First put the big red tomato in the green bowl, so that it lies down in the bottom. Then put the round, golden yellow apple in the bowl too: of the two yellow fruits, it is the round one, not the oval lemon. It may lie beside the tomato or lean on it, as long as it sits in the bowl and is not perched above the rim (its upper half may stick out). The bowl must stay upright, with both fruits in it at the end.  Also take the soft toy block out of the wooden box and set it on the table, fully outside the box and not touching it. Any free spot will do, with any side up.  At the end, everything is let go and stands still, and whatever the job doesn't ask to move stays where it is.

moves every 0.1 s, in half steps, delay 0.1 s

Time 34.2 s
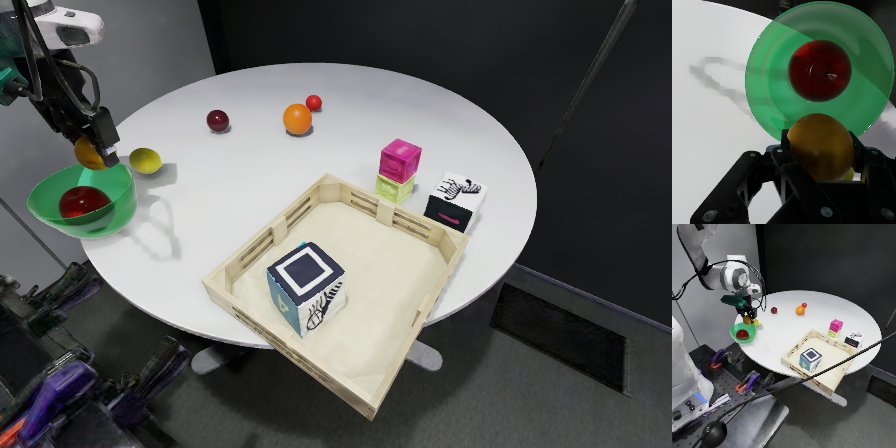C546 R402585365500600498409501541056e388435288

R492492499
R494492501
R493488505
R495486512
R497484514
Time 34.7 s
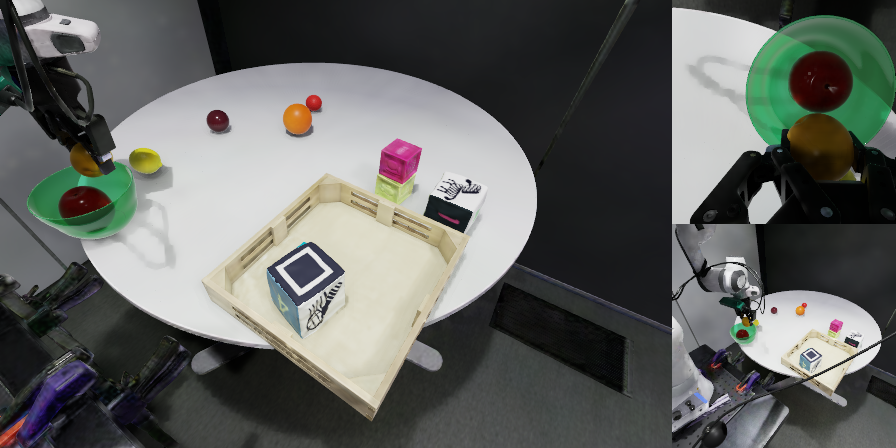C546 R401586362500600498409501541056e388435288

R499482516
R497482516
R499484514
R499488510
R501494506
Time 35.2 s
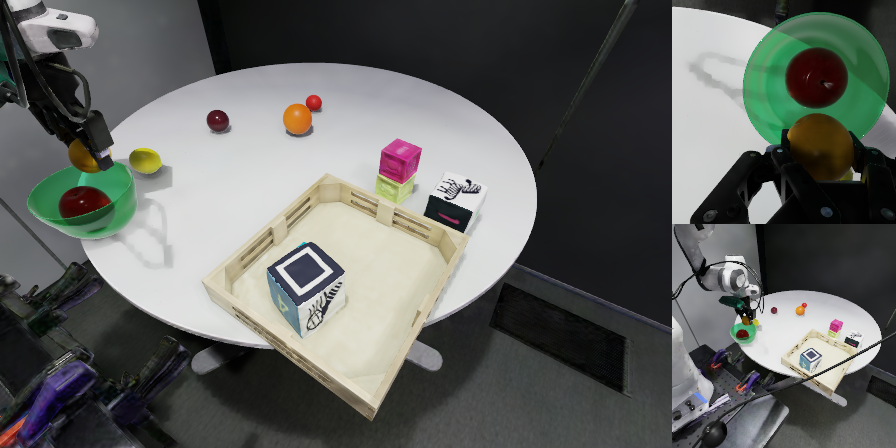C546 R400585364499600499409500543056e387434287

hold
hold
hold
hold
hold
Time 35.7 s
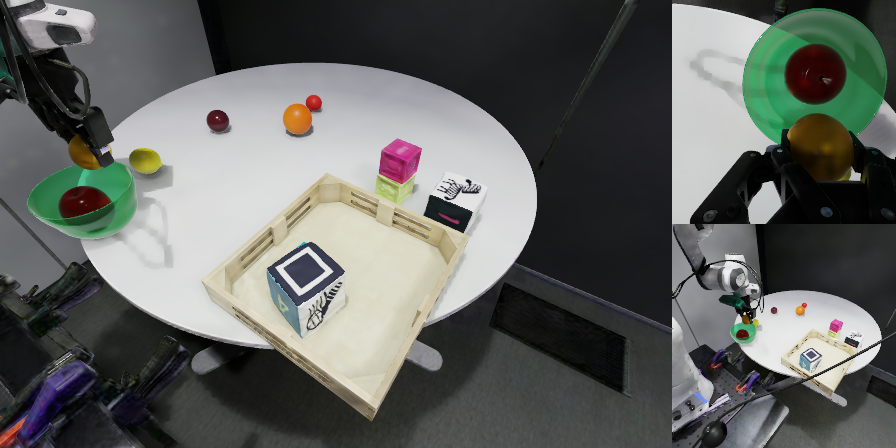C546 R401584364499600500409499542056e387434286

hold
hold
R498504500
R498504500
R502514500500506500490
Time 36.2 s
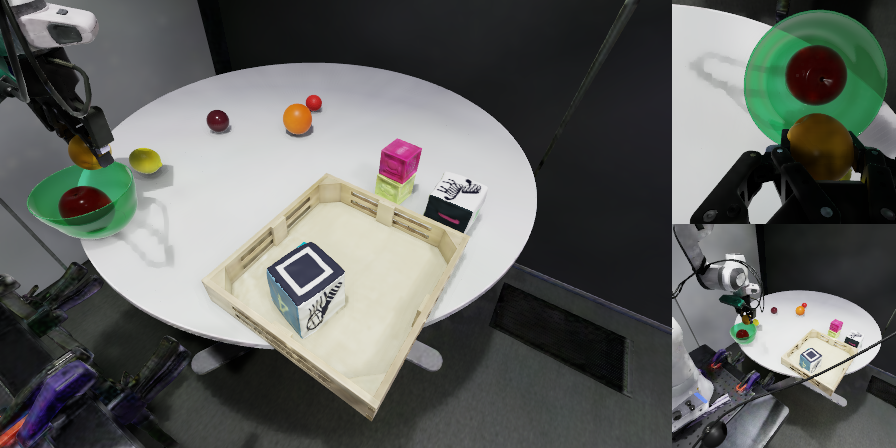C546 R401584364499600499409500542056e387434287

R504524498500512500490
R506538499500522500490
R510544501502526498490
R512544505504524498490
R509540507504518496490
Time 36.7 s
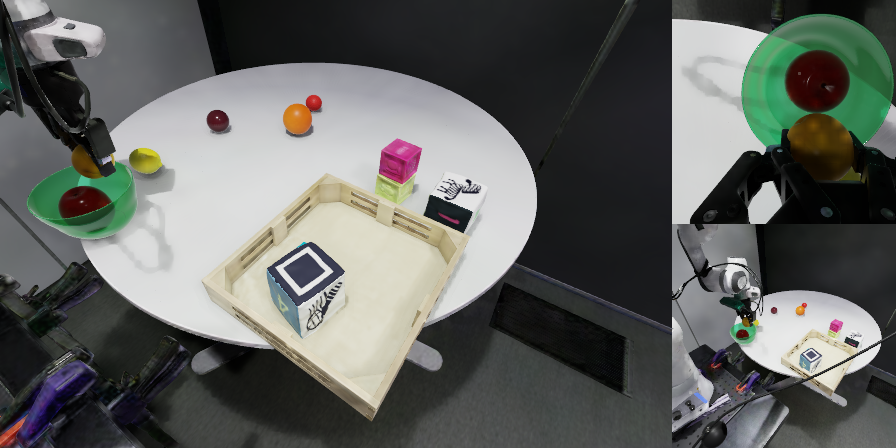C546 R401588363498600498413499549056e389435289

R505534508504510496490
R503530510504506496490
R501526510504504496490
R501522510505504494490
R503522510505504494490
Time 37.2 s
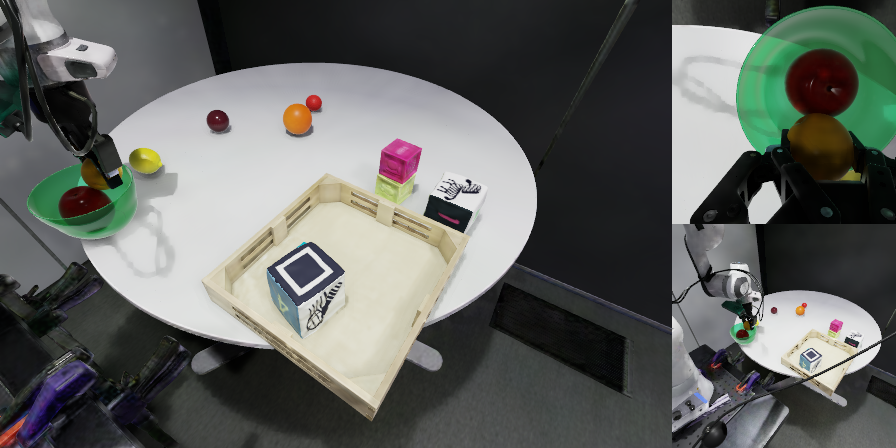C546 R401593362497600497415499553056e391438293

R501522508505502494490
R501518508504502496490
R501514508504502496490
R503508508504502496490
R503506508504502496490
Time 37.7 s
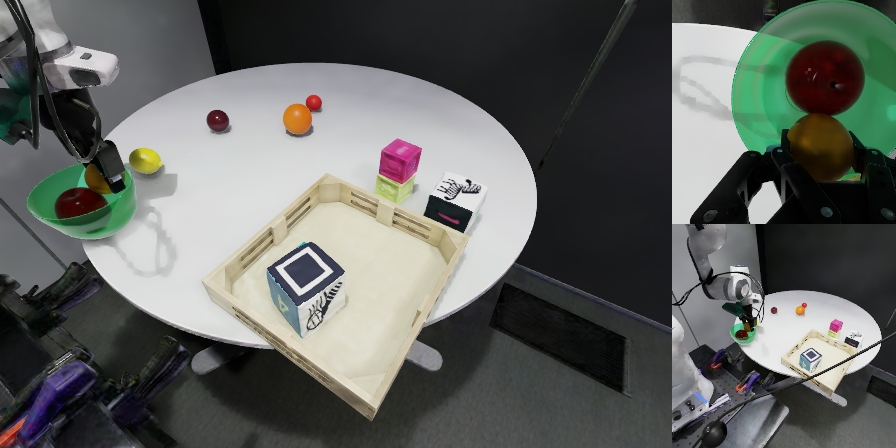C546 R401596363497600497416499554056e392439295

R503504506504502496490
R503504506504502496514
R502504504504502496511
R500504502502502496511
R498502500502502498505
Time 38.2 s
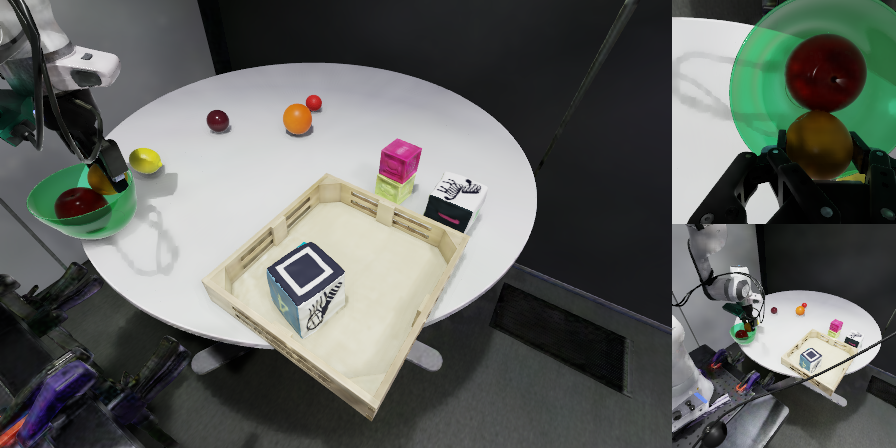C546 R402596364499600499416499554065e392440296

hold
R498500496
R501500494
R501500494
R500498496
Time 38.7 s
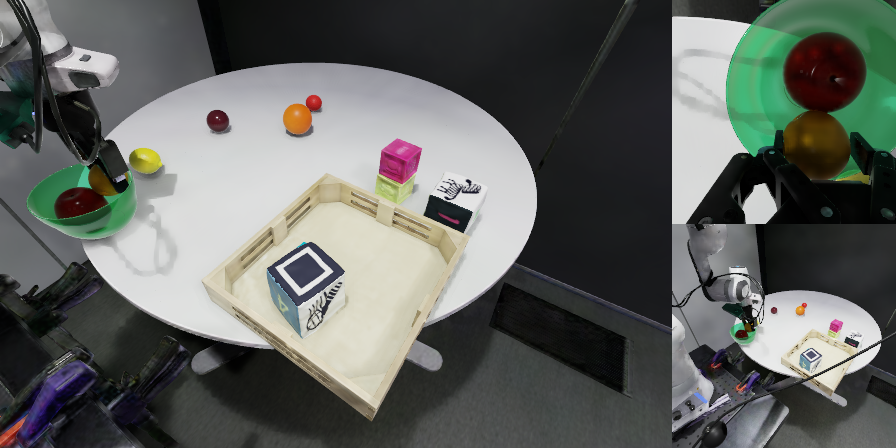C546 R402597364499600500416499555067e392440297

hold
hold
hold
hold
hold
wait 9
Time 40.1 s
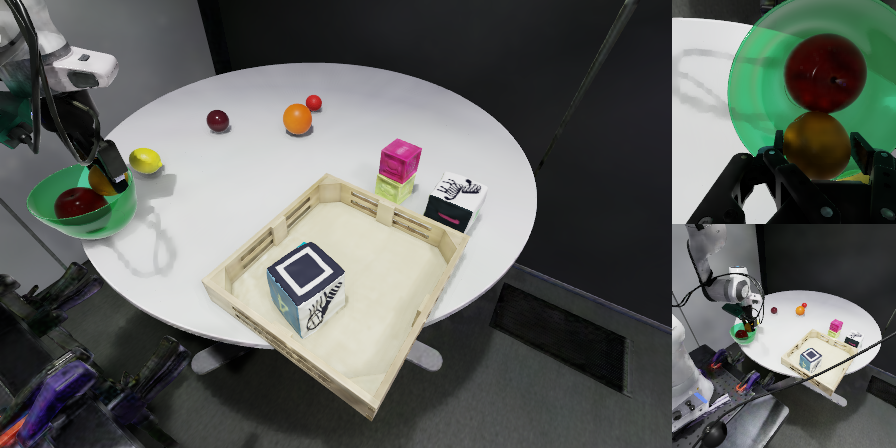C546 R402596364499600500416500555067e392439296

hold
R498488496
R497474492
R511450485
R524430476
R549434464498502502521
R566444454496502502521
R573458446496504502519
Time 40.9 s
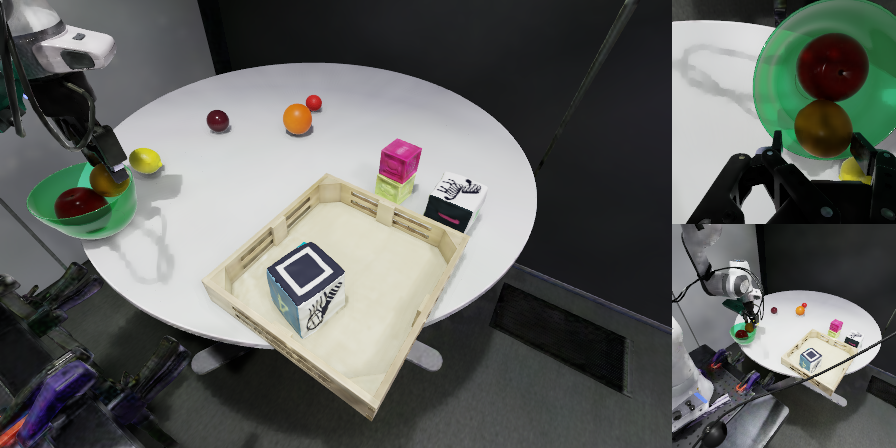C546 R407588361500600501417499556075e390436289

R552474456496502502509
R554482459498502502500
R558486457498502502500
R568486454498504504500
R560486461
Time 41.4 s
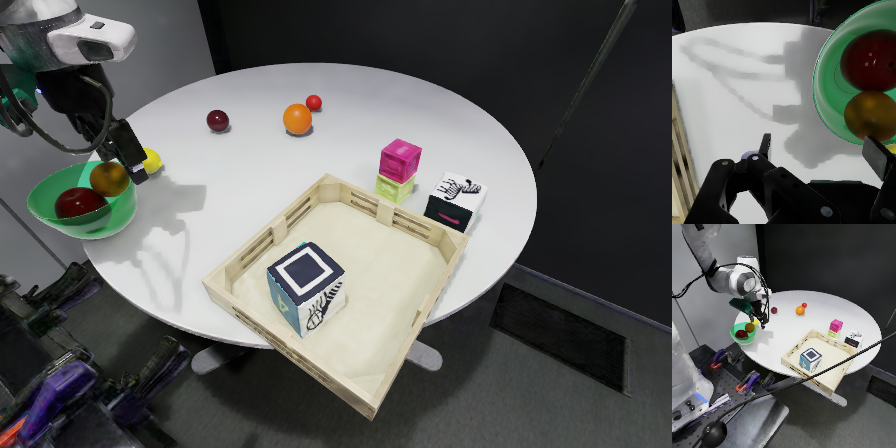C546 R420584353500600501419500559088e389433282

R564488459498504504500
R566488460498504502500
R572488456498506502500
R559490463498504504500
R562492461498504504500
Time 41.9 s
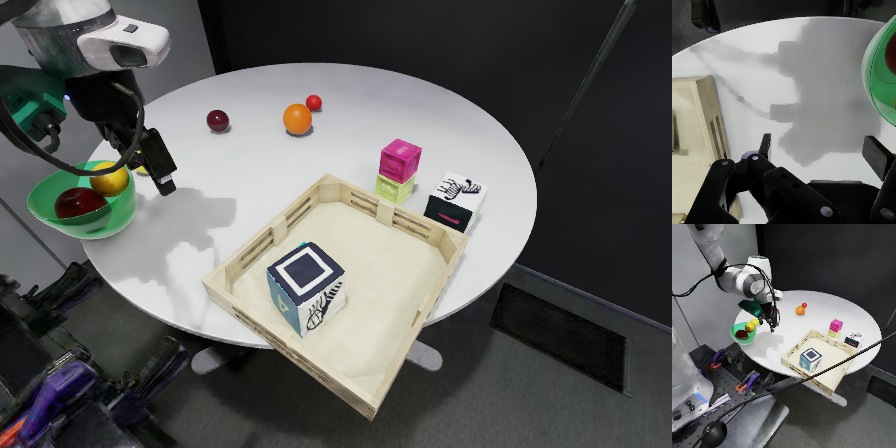C546 R434582346501600501422500563088e391432278

R566492462498506504500
R574492458498506504500
R563494467498504504500
R567494470498504504500
R571496470497504506500
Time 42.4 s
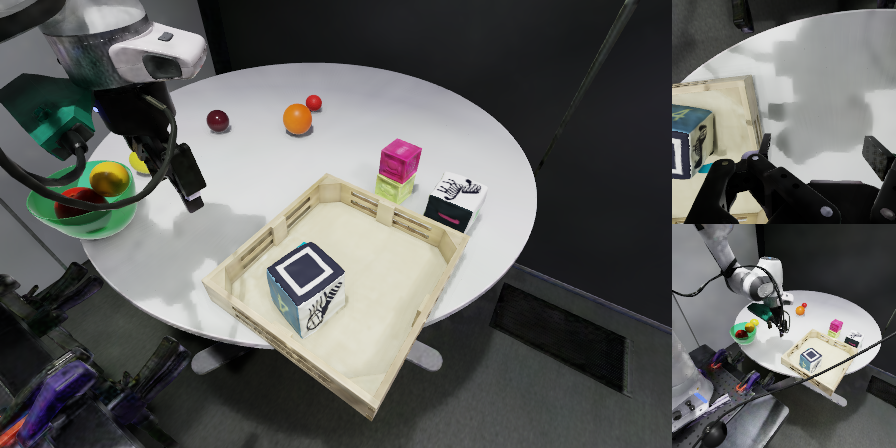C546 R446581337501600500426501567088e393432276

R579498467497506506500
R569500474497504506500
R573506472497504506500
R575510472499504506500
R583514469499506506500
